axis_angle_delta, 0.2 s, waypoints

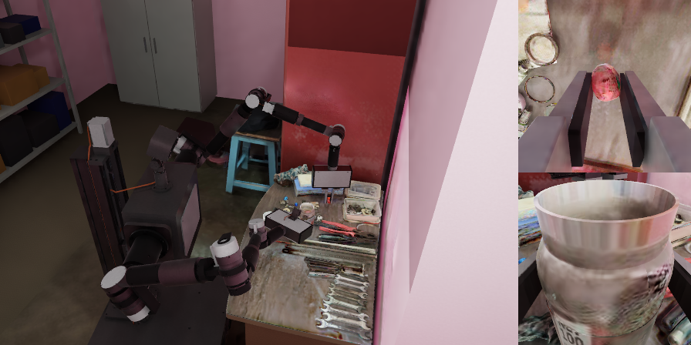R 576 89 100, 51 83 -22, 85 -53 0, 59. L 672 258 45, 0 1 -100, 99 11 0, 13. Base. Camera 532 -1170 1146, -9 82 -56, 99 11 0

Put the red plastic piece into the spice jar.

right rotation: 1.00 0.04 -0.09 0.1; gripper: 1.7
left position: -0.6 -1.3 1.4; rotation: -0.23 0.35 -0.91 1.6; gripper: 0.0
base: 0.0 0.0 0.0
